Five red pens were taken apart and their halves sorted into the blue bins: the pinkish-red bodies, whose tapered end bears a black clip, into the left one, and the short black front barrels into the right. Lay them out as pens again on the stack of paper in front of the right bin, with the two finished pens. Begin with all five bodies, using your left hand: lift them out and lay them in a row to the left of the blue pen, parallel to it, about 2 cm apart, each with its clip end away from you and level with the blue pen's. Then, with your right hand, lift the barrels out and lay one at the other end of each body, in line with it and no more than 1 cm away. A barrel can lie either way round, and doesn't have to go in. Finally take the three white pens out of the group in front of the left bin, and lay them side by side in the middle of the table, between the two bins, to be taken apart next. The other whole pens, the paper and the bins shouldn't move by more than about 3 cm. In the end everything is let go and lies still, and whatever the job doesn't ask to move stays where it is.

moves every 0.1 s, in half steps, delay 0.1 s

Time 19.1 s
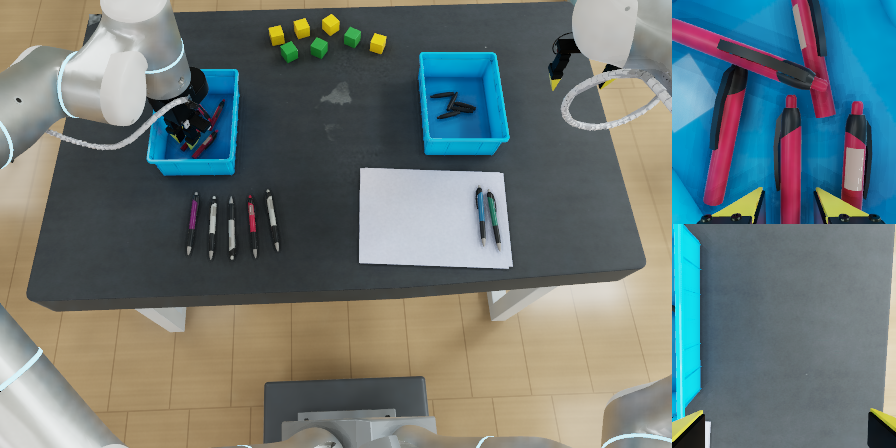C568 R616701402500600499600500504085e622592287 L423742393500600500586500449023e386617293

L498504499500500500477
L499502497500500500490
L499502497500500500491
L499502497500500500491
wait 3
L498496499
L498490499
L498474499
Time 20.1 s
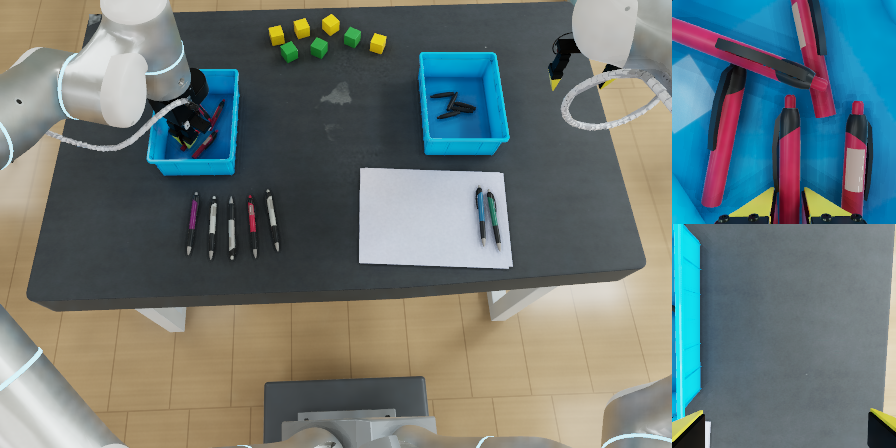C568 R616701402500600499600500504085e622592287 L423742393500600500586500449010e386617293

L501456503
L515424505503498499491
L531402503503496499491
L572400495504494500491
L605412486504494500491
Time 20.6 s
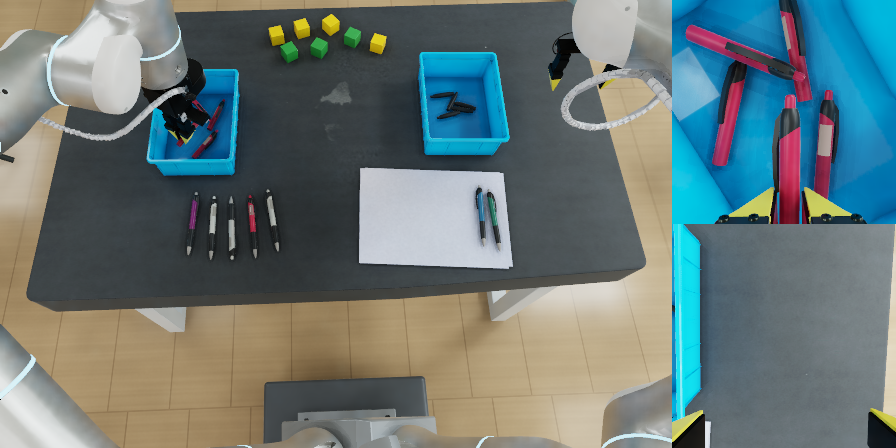C568 R616701402500600499600500504085e622592287 L426728391499600499589500454010e388611289

L633440472503494499491
L645462466503494499491
L650484460501494498491
L653494457501494498491
L650498458501492498491
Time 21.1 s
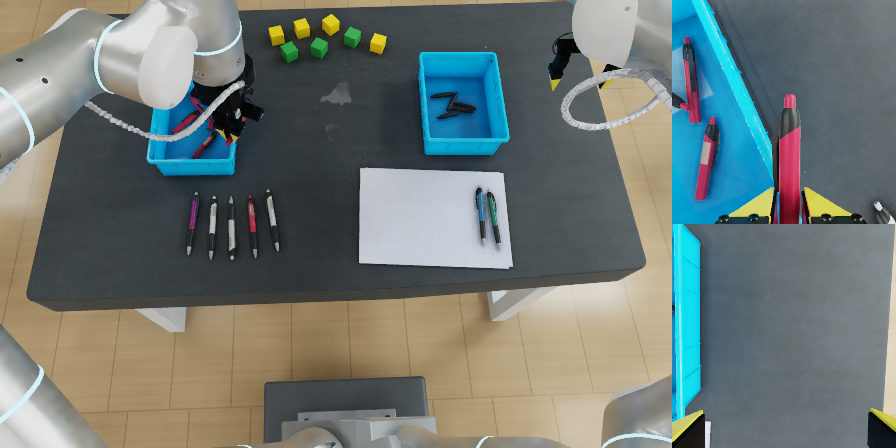C568 R616701402500600499600500504085e622592287 L454720383500600500593500463010e396606288

L650500458500492500491
L650500458500492500491
L651500456501492498491
L651500456501492498491
L649502456500490500491
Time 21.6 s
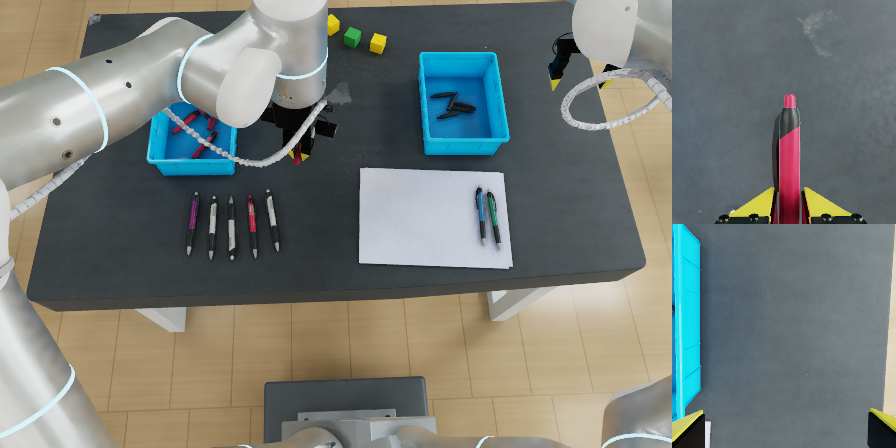C568 R616701402500600499600500504085e622592287 L488721373500600500597499475010e411605293

L650502458502490501491
L652500459502492501491
L650500458503492499491
L650500458501492498491
L649502457500492500491
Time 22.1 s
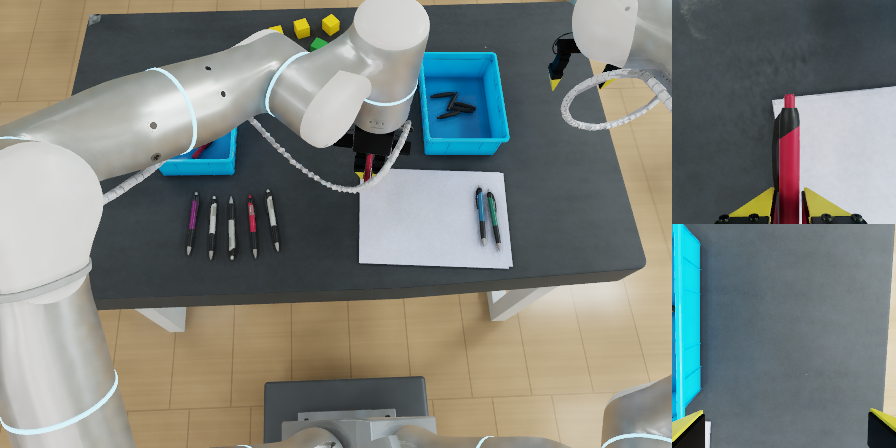C568 R616701402500600499600500504085e622592287 L525722362500600500599500489010e432607298

L650502458502492501491
L651502456503494499491
L651500456501496498491
L631500463500498500491
L615500469503498499491
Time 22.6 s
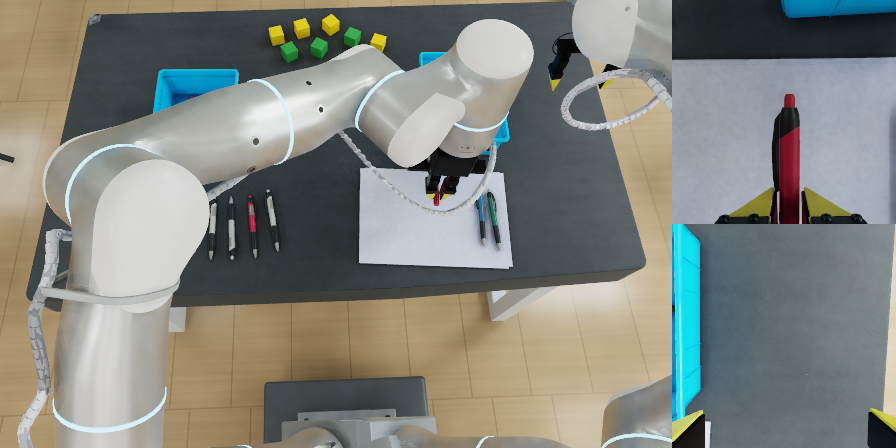C568 R616701402500600499600500504085e622592287 L557723353500600499600500497010e453612299

L582498478
L555498485
L528496495
L513494499
L507494499
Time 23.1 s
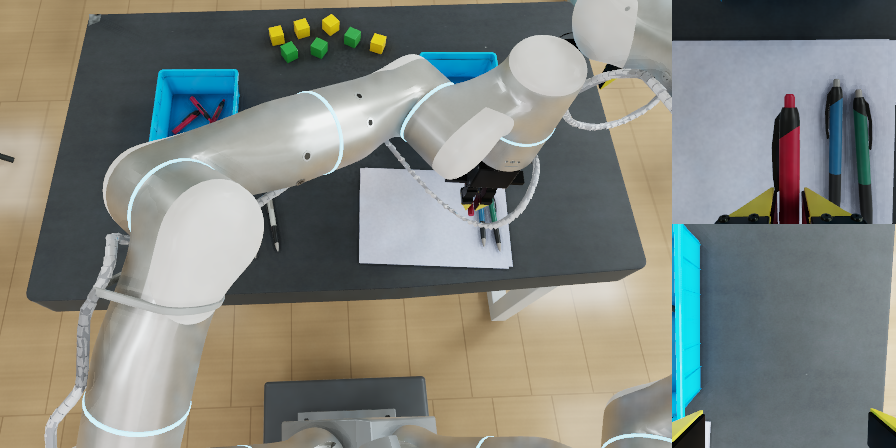C568 R616701402500600499600500504085e622592287 L567724350500600500600500497010e463615298

L507494499
L507494499
L507494499
L507494499
L504496500
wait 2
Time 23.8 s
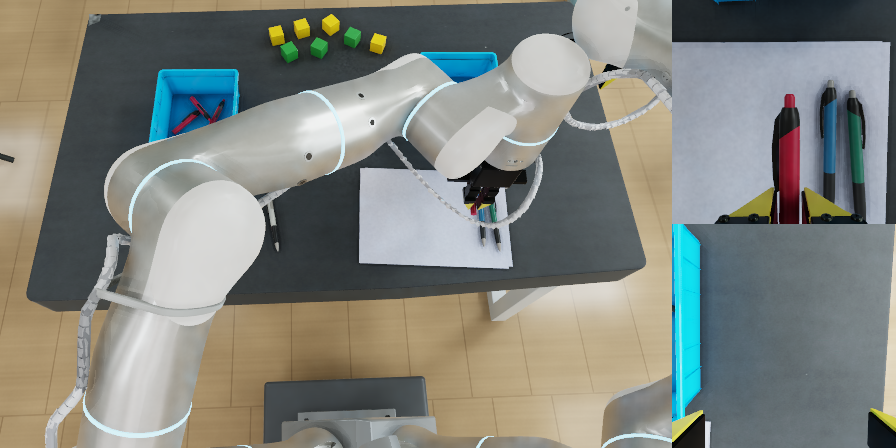C568 R616701402500600499600500504085e622592287 L568723350501600501600499497010e463616298

hold
L499510506500498496491
L499520513500498491491
L494546517496500479491
L495564522496502465491
L489572510494500473491
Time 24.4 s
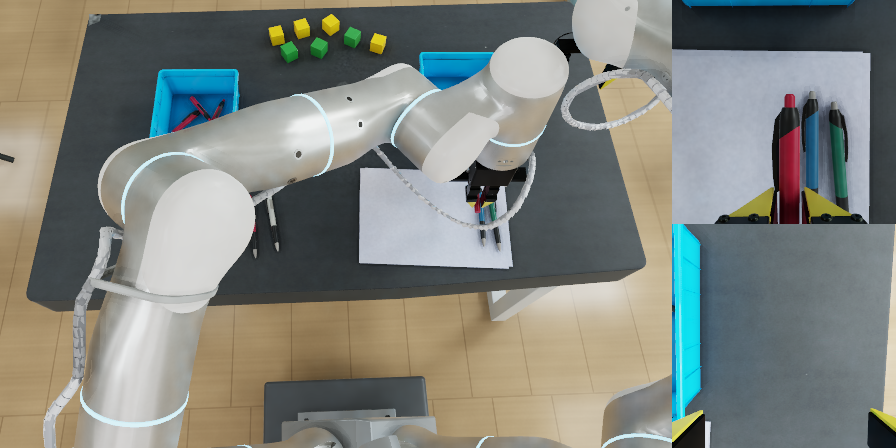C568 R616701402500600499600500504085e622592287 L571727353514599502599487496010e460618302

L490572498494498484491
L505550494497500492491
L504538491
L504524495
L502514501
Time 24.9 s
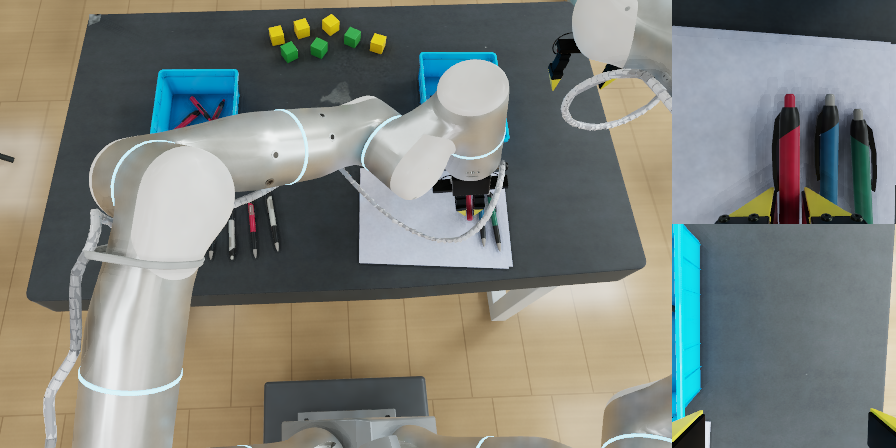C568 R616701402500600499600500504085e622592287 L571740353524597499597476497010e454626309

L498508504
L498504504
L497504503
L497504503
L497502503
hold
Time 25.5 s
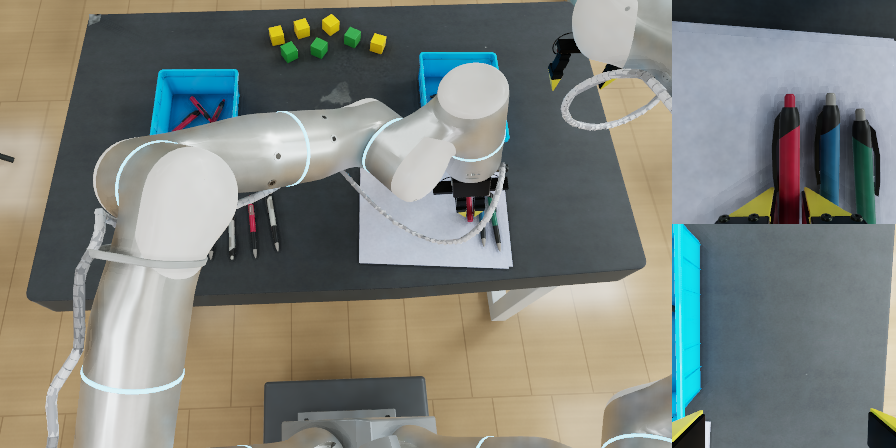C568 R616701402500600499600500504085e622592287 L572740354524597500597476497010e454627309

hold
hold
L500500500500500500514
L500500500500500500505
hold
hold
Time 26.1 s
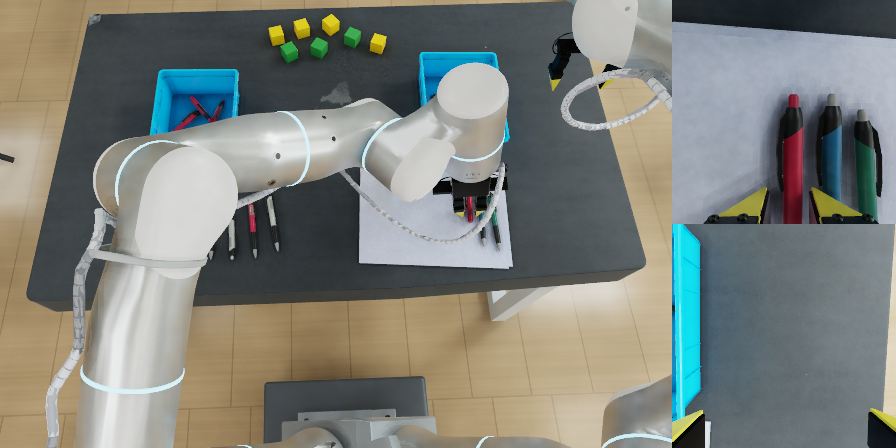C568 R616701402500600499600500504085e622592287 L571740354524597500597476497015e454627309

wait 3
L500498500
L498494499
L496488500
L496480500
L486464502
